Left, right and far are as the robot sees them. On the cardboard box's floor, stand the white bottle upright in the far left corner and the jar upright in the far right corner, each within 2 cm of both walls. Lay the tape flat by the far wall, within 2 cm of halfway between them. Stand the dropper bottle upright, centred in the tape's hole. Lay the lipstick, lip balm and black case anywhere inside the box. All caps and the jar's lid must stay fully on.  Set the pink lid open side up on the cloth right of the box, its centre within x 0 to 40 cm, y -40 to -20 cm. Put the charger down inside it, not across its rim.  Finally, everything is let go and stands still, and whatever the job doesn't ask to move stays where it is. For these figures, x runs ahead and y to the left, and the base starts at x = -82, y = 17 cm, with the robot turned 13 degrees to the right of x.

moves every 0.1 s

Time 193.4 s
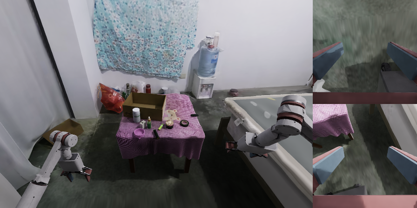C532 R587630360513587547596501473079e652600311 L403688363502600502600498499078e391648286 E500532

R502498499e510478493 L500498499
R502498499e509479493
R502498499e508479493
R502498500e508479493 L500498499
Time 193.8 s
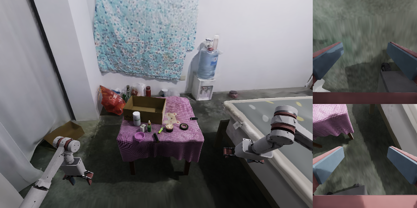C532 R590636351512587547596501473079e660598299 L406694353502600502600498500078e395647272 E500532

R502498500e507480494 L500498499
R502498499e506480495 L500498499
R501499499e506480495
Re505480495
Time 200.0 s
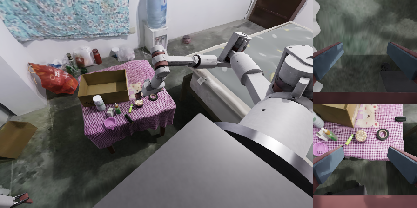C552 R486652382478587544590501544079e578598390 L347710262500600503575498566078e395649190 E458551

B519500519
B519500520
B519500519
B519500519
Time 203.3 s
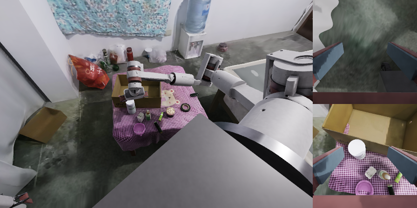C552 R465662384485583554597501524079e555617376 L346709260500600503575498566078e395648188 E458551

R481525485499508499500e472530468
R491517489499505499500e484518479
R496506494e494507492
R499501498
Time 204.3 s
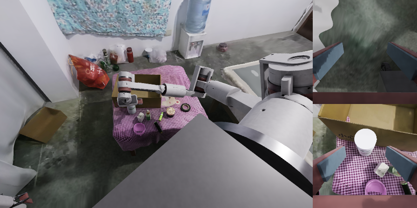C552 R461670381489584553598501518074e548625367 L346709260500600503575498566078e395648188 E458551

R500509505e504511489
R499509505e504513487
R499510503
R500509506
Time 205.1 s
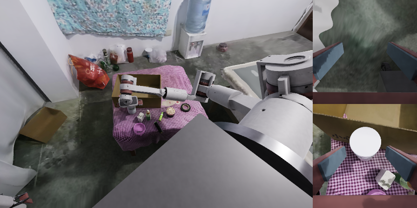C552 R461678386490584554598501518073e551629364 L346709260500600503575498566078e395648188 E458551

R500505503e501505493
R500503501500500500466
R500500500500500500466
R500499500500500500477
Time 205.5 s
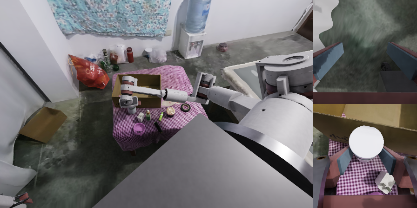C552 R460679387489584554598501518050e552631362 L346709260500600503575498566078e395648188 E458551

R500500500500500500490
R500499500500500500490
R500499500500500500490
R499493497
R499485494
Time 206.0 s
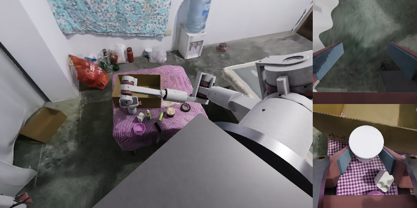C552 R461678386490584554599500517050e551630362 L346709260500600503575498566078e395648188 E458551

R500474488
R501465484
R501456480
R502450477
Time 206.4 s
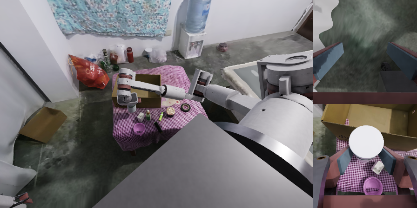C552 R463662379491584554599500517050e546627364 L346709260500600503575498566078e395648188 E458551

R499451499501494501490
R496454521500489501490
R499459537500486500490e515484518
R498464544501483500490e524487516
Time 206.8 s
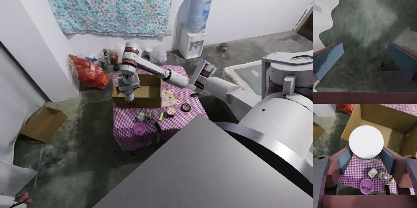C552 R461643387480584551593500537050e547620371 L346709260500600503575498566078e395648188 E458551

R499467545500483501490
R500468545500483500490
R501467546500484500490
R500467544500484501490e514488509
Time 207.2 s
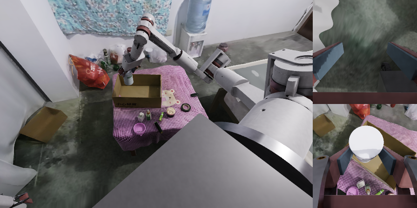C552 R460630406467584544579499561050e557612379 L346709260500600503575498566078e395648188 E458551

R501474535500488501490e505496502
R500481525500492501490
R500490513500496500490
R501497503
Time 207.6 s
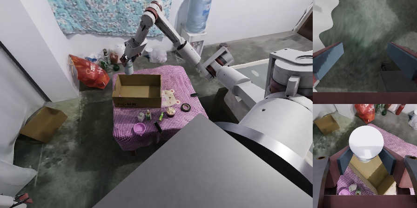C552 R460623415462583540572500569050e559610381 L346709260500600503575498566078e395648188 E458551

hold
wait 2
R496505503e500501499
R486521510499499501490e499507495
R478543518498499501490e498514490
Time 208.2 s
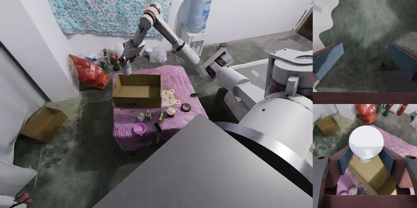C552 R456629419460583539572502570050e559612379 L346709260500600503575498566078e395648188 E458551

R476563523e498519486
R478576524e498521484
R484582522e499522483
R492578518e499520483
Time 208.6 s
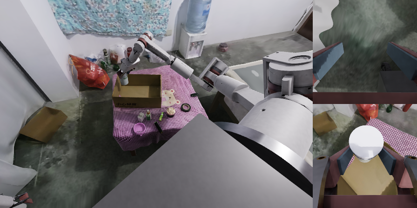C552 R447661430460583539572502570050e558620373 L346709260500600503575498566078e395648188 E458551

R498564512500500498490e500515486
R501541506e500509491
R501516501e500503496
R500502500
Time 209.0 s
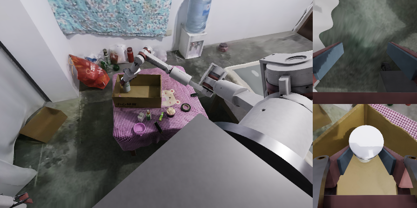C552 R447677432462584538572501570050e558625369 L346709260500600503575498566078e395648188 E458551

hold
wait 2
R497500502501500500490
R494501504
R494504504
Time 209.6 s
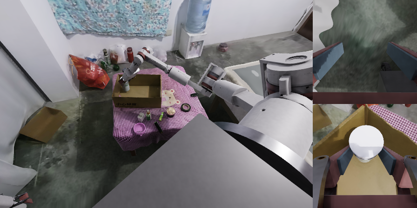C552 R445677433462584539572500570050e557625369 L346709260500600503575498566078e395648188 E458551

R495505504
R498504502
R499503500
R500502500501500500514
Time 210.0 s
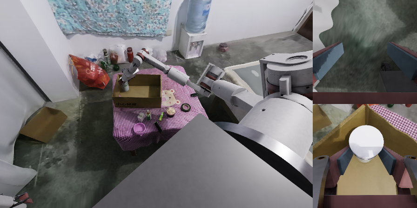C552 R444678434461583540572500570051e555625369 L346709260500600503575498566078e395648188 E458551

R500500500501500500508e498503496
R500499500500500500505
hold
hold
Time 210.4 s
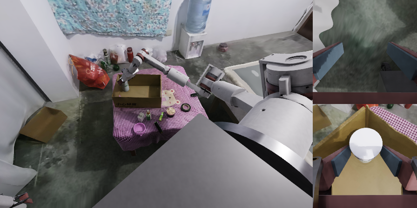C552 R444678435461583540572500570058e555625368 L346709260500600503575498566078e395648188 E458551

hold
R503495497
R505489495
R509480491
R513473487
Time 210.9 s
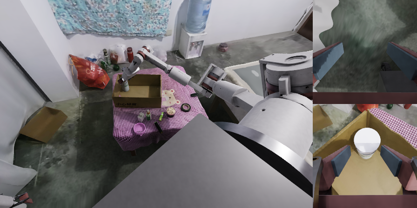C552 R447672431461583540571499570058e557625369 L346709260500600503575498566078e395648188 E458551

R520469479500508500518
R527467472500515500518
R528466469501516500512
R528467468501517500500
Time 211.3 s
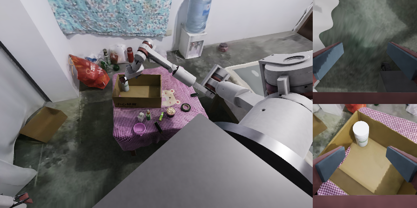C552 R459658419472583547585499552075e560626368 L346709260500600503575498566078e395648188 E458551

R527467467501516501500
R526467467500516501500
R526468468500517501500
R526468467500517501500
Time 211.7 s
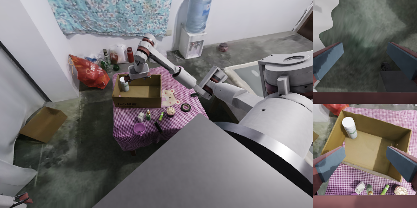C552 R473645404486584553596500527075e556626367 L346709260500600503575498566078e395648188 E458551

R526468468500516500500
R524468470501515500500
R518475476501512501500
R512481482500508501500e482498496
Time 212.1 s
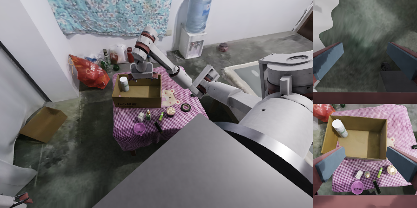C552 R483634392497584555600500506075e547624367 L346709260500600503575498566078e395648188 E458551

R506490491500504501500e489500496
R499497498
hold
hold
R503506500500501500500e504502499
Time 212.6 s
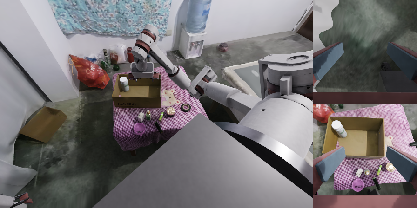C552 R483632391497583555600501503075e546625366 L346709260500600503575498566078e395648188 E458551

R512523499500505500500e517509495
R524543497500510500500e533517491
R535558493500513499500e545521486
R545568488499514499500e554522482
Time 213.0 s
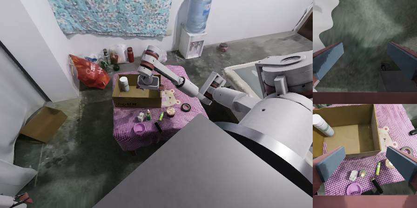C552 R494652389505583555599502486075e560632361 L346709260500600503575498566078e395648188 E458551

R551571482499514499500e560519479
R554567478499513498500e558513479
R551557476499510498500e552508481
R543543479499508498500e542504484
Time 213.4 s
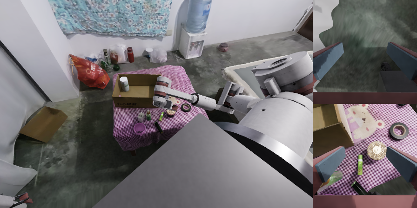C552 R515678380516584552595501468075e582638354 L346709260500600503575498566078e395648188 E458551

R527525486500505499500e525501490
R511509494e510500496
R503502499
hold
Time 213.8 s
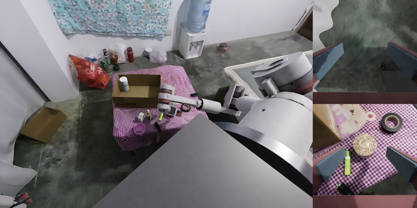C552 R520683378518584552594501466075e588638351 L346709260500600503575498566078e395648188 E458551

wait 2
R501503502
R502506504499500500500
R503507505
R503508505
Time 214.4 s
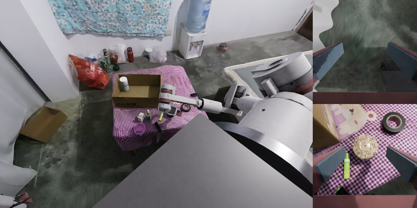C552 R520685380517584551594501466075e590638351 L346709260500600503575498566078e395648188 E458551

R503508505
R503508505
R502506503
R502504502
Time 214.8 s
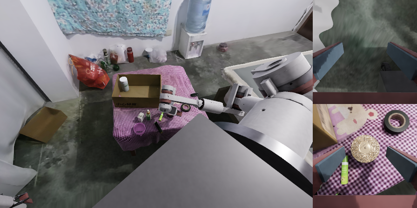C552 R521689381517584551594501466075e591637351 L346709260500600503575498566078e395648188 E458551

R501502501500500499467
R500500501500500499467
R499500500500500500477
R500500500500500500489
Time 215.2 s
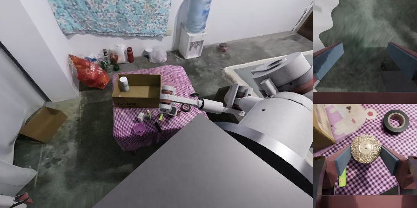C552 R522689382518584551594500466054e591637351 L346709260500600503575498566078e395648188 E458551

R500499500500500500489
R500499500500500500489
R498493498
R497486496
R494476492
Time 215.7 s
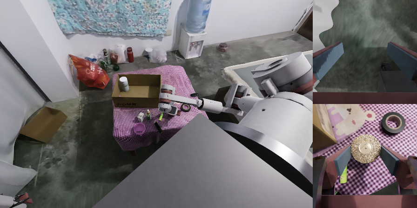C552 R522685380519584551594499466054e589637352 L346709260500600503575498566078e395648188 E458551

R494468489
R488460492
R484455496500502501490
R476460512500507502490
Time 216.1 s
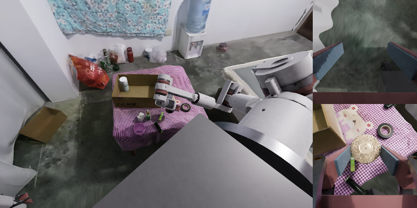C552 R517669378521584550593499462054e577636356 L346709260500600503575498566078e395648188 E458551

R471466526501511501490
R470467531501513500490
R469468531500512501490
R470468531500512501490
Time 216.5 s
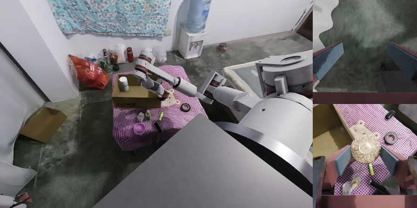C552 R505656391530584545584500446054e556629364 L346709260500600503575498566078e395648188 E458551

R471468530500512500490
R472469529500512500490
R473470529500512501490
R478476523500509501490e467481504
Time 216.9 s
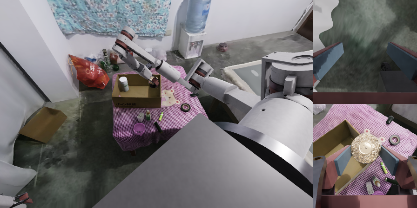C552 R494643403537584539573500432054e539619370 L346709260500600503575498566078e395648188 E458551

R484482516500506500490e473487499
R491491507500503500490
R497497501
hold
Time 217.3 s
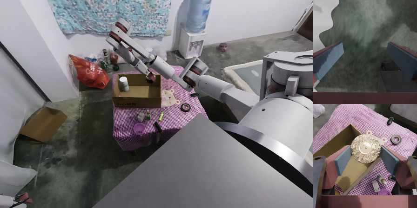C552 R491640406539584538570499429054e534616369 L346709260500600503575498566078e395648188 E458551

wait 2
R499504504e501500499
R497518515e503504498
R496536527e506509495
R499552533e509512493
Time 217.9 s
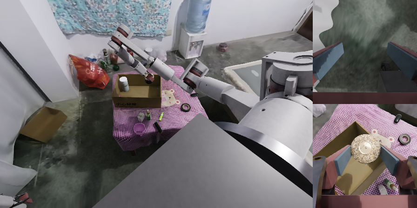C552 R488651415538584538571501429054e535618368 L346709260500600503575498566078e395648188 E458551

R504561536e511514492
R509564535e512514492
R513561529e511512492
R514549521e509510493
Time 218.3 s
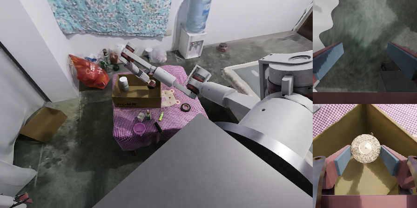C552 R491677429538584538571500429054e539624365 L346709260500600503575498566078e395648188 E458551

R510530511e506506496
R505511503e503502499
hold
hold
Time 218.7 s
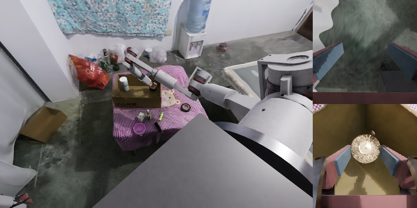C552 R493683431539584538570499429054e540625364 L346709260500600503575498566078e395648188 E458551

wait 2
R503502504501501500490
R506504506
R506506506
R506507506
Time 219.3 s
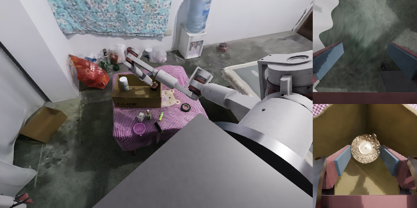C552 R495685434539584539570501428054e541625364 L346709260500600503575498566078e395648188 E458551

R504509503
R501511500
R500508499
R501504500
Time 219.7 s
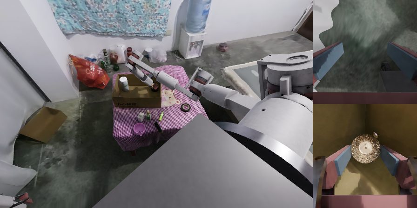C552 R496688434539584538569500428054e542626364 L346709260500600503575498566078e395648188 E458551

R500501500500500501514
R500500500500500501507
R500499500500500500505
hold
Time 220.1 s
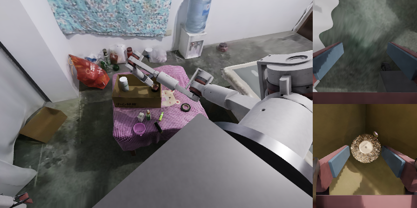C552 R496689434539584538570501428062e542627363 L346709260500600503575498566078e395648188 E458551

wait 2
R497494498
R495489495
R491480491e492499497
R487473488e488498497
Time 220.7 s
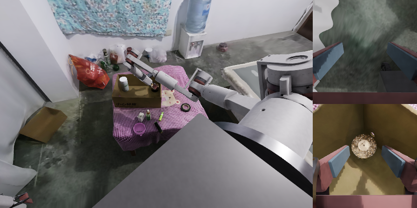C552 R494683431539584538569500428062e541626363 L346709260500600503575498566078e395648188 E458551

R486464483500500501517
R489456479500499501517
R509460479497497503512
R528466479495496505500
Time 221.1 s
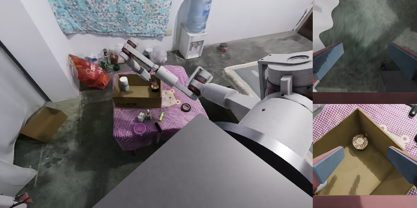C552 R494665422535586536572501430078e542625365 L346709260500600503575498566078e395648188 E458551

R537468480495497506500
R538469480495497506500
R536470480495497506500
R535471481495497506500
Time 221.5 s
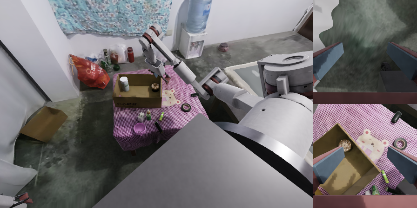C552 R510652412525592530575501434078e557626367 L346709260500600503575498566078e395648188 E458551

R528477486496497504500
R521483490497498503500
R511491495
R503498500
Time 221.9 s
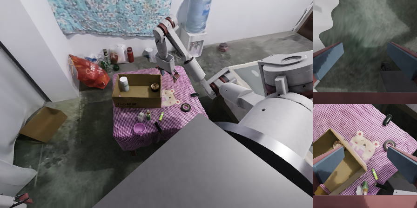C552 R517646409521594527576501435078e564626368 L346709260500600503575498566078e395648188 E458551

hold
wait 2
R503506499e505503497
R513525496e521511489
R526546492501501499500e541518478
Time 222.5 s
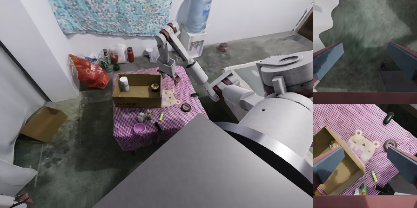C552 R520654408521594528576502436078e571629364 L346709260500600503575498566078e395648188 E458551

R538560485e556520469
R545564477e565516463
R547561471e566509462
R544553468498499499500e560502465
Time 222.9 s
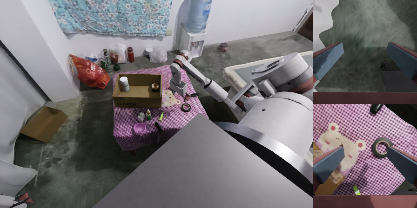C552 R538680398521594528576502435078e596635350 L346709260500600503575498566078e395648188 E458551

R537539471e548497472
R524522482e529496483
R510508492e511498494
R503501498
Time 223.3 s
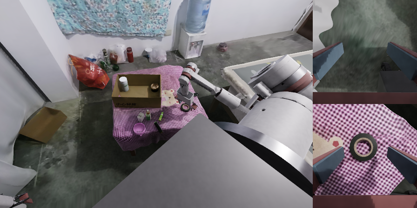C552 R546689392522594527577501436078e608635343 L346709260500600503575498566078e395648188 E458551

hold
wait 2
R499503501
R498507502
R499508502499500500500
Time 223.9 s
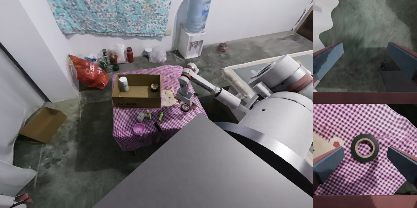C552 R546690393521594527577501436078e608635343 L346709260500600503575498566078e395648188 E458551

R500509501
R501509502
R502508502
R502506501
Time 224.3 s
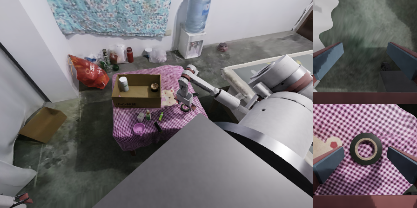C552 R546694393521594526577501436078e608635342 L346709260500600503575498566078e395648188 E458551

R502505501
R501503501500500500474
R501500500500500500474
R500499499500500500482
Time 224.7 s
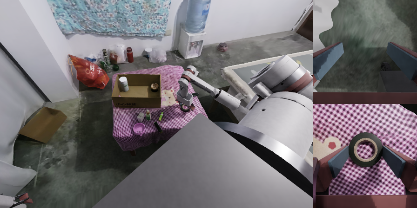C552 R546695394521594526577501436062e609635342 L346709260500600503575498566078e395648188 E458551

R500500500500500500491
R500500500500500500491
R501499500500500499490
R500492501
R499486502
R491479506500497501490
